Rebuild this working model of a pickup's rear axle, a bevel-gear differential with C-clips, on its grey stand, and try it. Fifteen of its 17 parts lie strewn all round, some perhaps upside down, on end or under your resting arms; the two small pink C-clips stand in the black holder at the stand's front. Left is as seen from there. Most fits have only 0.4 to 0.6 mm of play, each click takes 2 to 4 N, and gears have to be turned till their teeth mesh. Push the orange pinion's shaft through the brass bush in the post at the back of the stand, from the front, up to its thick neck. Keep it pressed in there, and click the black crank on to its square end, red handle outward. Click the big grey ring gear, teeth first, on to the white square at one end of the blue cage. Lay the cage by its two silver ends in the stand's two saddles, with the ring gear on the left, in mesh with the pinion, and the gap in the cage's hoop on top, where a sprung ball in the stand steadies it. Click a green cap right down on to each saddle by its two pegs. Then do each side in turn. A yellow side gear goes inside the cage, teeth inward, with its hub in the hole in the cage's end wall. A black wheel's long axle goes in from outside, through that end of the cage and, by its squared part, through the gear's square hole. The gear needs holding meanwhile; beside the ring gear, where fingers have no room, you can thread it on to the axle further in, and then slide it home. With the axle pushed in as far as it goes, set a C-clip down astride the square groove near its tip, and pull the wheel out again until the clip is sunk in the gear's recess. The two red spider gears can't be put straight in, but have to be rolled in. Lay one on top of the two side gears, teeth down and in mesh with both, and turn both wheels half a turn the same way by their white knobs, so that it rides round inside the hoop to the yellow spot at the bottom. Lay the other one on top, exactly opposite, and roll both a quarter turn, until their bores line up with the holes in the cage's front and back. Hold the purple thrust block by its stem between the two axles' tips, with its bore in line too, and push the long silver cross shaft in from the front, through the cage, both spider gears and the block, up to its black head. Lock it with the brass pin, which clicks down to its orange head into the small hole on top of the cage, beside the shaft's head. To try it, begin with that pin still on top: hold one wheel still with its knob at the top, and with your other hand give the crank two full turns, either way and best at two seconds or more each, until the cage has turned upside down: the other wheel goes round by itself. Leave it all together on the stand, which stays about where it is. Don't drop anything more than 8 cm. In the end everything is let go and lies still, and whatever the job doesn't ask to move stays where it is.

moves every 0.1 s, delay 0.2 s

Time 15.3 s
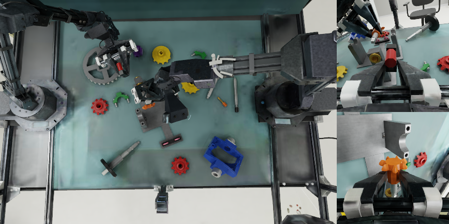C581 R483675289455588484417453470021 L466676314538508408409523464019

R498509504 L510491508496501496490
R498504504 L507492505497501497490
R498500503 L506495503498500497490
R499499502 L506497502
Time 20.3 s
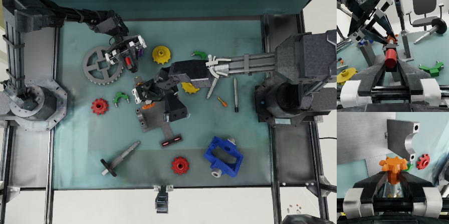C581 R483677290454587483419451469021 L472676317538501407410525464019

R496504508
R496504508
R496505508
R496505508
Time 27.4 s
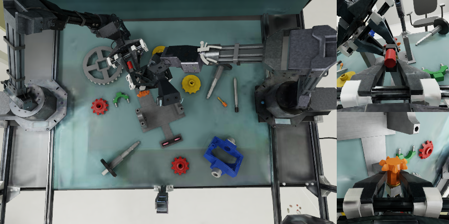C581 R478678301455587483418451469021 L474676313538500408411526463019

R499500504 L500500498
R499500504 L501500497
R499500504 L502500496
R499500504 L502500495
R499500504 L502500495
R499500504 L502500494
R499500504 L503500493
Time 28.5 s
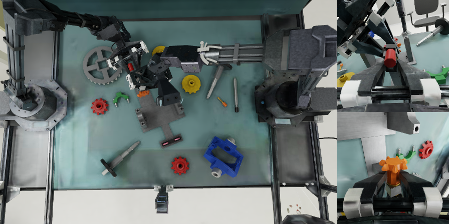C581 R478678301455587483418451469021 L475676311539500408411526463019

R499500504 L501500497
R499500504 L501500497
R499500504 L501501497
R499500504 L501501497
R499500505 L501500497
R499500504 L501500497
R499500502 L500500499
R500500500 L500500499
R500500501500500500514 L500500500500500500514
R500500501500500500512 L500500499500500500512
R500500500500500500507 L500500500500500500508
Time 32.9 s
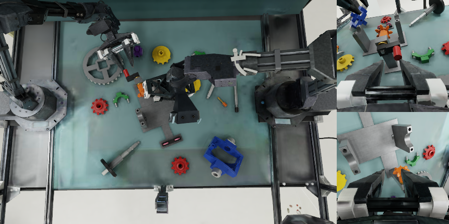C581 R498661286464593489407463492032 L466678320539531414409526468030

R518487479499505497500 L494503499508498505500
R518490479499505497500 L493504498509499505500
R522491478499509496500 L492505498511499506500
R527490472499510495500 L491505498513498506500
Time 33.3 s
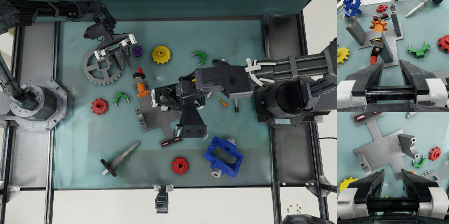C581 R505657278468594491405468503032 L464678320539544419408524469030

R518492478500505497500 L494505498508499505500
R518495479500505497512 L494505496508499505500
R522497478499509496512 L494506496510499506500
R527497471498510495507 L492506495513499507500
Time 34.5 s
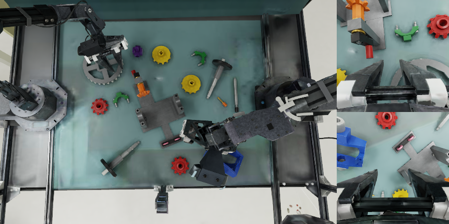C581 R527657254482598494407485534059 L456681320533576444406520472030

R518508479499505497500 L495506496508500505500
R518510480499506496500 L495506497509500505500
R519512478499508495500 L493507497510499506500
R524516472498509494500 L492507497512499507500
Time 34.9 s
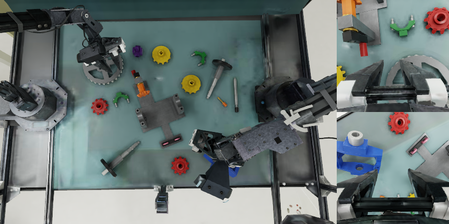C581 R535660245487599494412491546059 L453682320528585456405517473030

R518514479499505496500 L494506497508500505500
R517516480499505496500 L494507497509500505500
R519518477499507495500 L493508498511500506500
R524521473499509494500 L492508496513500507500
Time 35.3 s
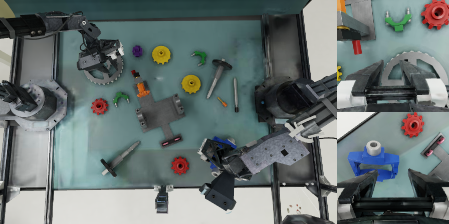C581 R541663238491599493415496553059 L451682320524591466405515473030

R517515480499505496500 L495507497508500505500
R508509490 L493507498511500506500
R501505498 L489509499516499508500
R498505500 L488509497519500510500
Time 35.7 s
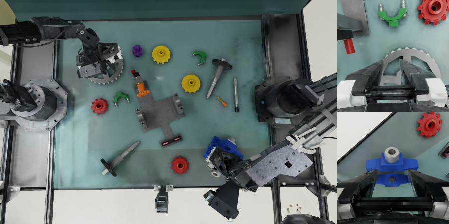C581 R548667230495600492420501560059 L447683320517597482405512472030

R498504501 L487509497520500510500
R498504501 L487509498521500510500
R499502501 L487509499521501510500
R499502500 L487509498521501511500
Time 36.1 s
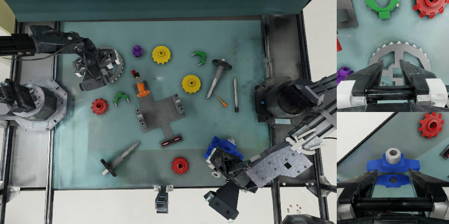C581 R548668230495600492420501560059 L443684319508600503405508470030

L487508499521501511500
L489508499519502510500
L491508499518502510500
L498508500513502508500
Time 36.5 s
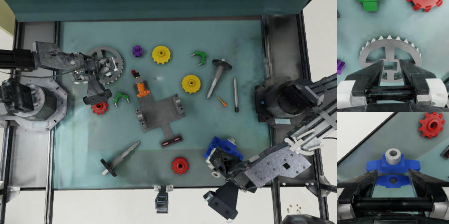C581 R548668230495600492420501560059 L438685319497596527405506469030

L504507500508503507500
L507506500505502505500
L511505500505501504500
L513505500505502503500
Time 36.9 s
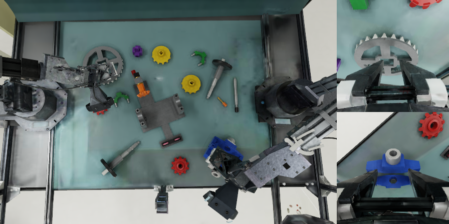C581 R548668230495600492420501560059 L437686319490592539405503469030

L512505499504502503500
L510504499502502502500
L507504499
L505504499
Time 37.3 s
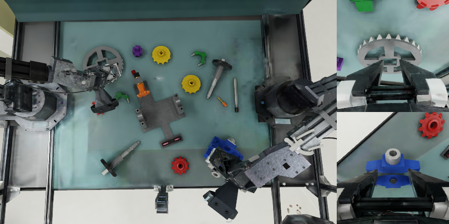C581 R547668230495600492420501560059 L440686319488590543405502469030

L505504499
L505505499
L505504499
L504503499
L502502499
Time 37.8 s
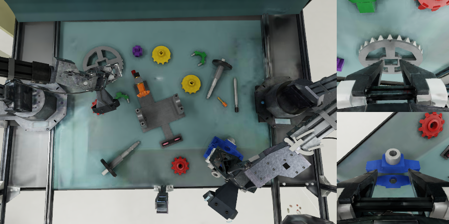C581 R547668230495600492420501560059 L440687319487589543405501470030

hold
hold
hold
hold
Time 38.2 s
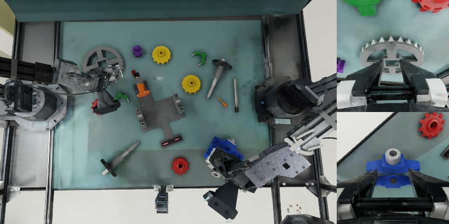C581 R547669230495600492420501560059 L441688319488589543404501471030

R500509501501500500500 L499507504
R501517501 L498514508
R502519501 L496514508
R503519501 L493514508
R502517501 L492513508
R502516502501500498500 L491512507
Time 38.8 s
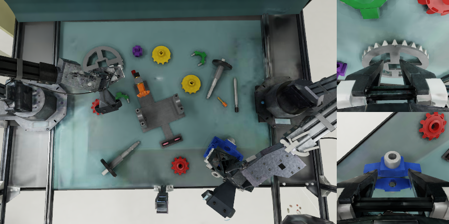C581 R547673230495600493420500560059 L442691320489589543404502471030

R503513502 L491509506
R503512502 L491508505
R503512502 L492510505
R503512501 L490512506
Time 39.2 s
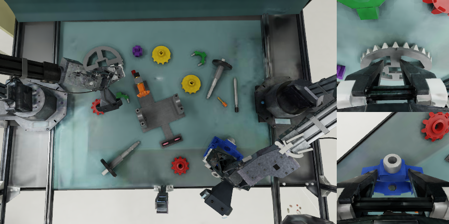C581 R547677230496600493419501559059 L442693322490589544404503472030

R503512501 L490514506499498502500
R502508501 L489514505499497502500
R503506502 L489513504498497503500
R503504502 L488514502498497503500
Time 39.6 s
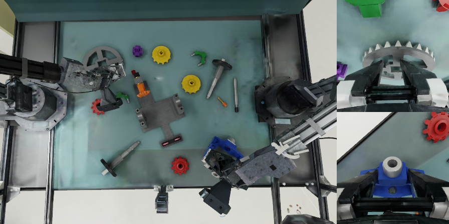C581 R547680230496600493419501559059 L443693323491589545404505473031

R503503502 L488513503498498503500
R504504502 L488513502498498504500
R503503502 L488513502498498504500
R502503502 L488513503498497504500
R502502501 L488513502498498504500
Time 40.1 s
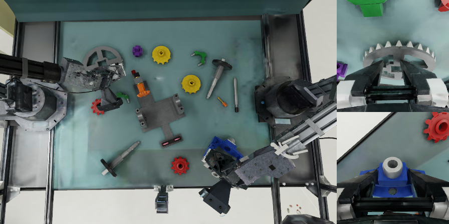C581 R547680230496600493420501559059 L443693323492589545404505472031

L487514503498498504500
L488514502498498504500
L488513502498497504500
R501500501500500500478 L488513502498497504478
R501500501500500500478 L487514502498498504478
R500500500500500500487 L486512502497497504488
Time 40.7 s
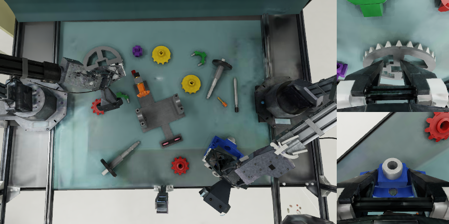C581 R548681230497600493420501559050 L443693323491589546404505472022

R500500500 L500500500500500500500
L500500500
L499500500
R500500500500500500514 L498501500
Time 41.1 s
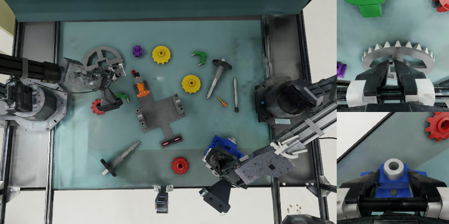C581 R548681230497600493420501559048 L443693323491589546404504472009

L498501500
R500500500500500500496 L498501500
R500500500500500500488 L498501499
R500500500500500500492 L498501499
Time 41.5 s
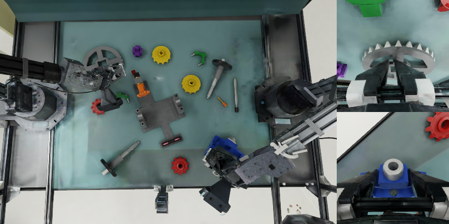C581 R548681231497600494420501559052 L443693323491589546404505472009

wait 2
R500500499 L499498498
L499495496
L497493496499499501511
L495493496498499502511
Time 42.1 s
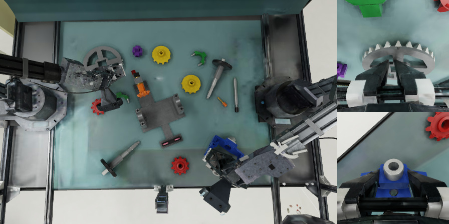C581 R548681231497600494420501559048 L443693322490589545404504472009

L495493496498498502521
L495494496498498501516
L497495498499499500509
L499495499
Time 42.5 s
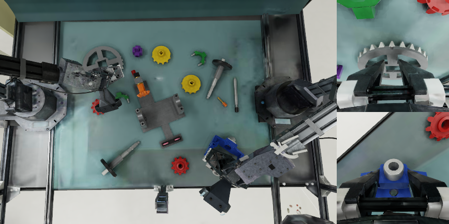C581 R548681231497600494420501559048 L440692321486589543405500469034

L500496500
L499497500
L500497501
L500497501
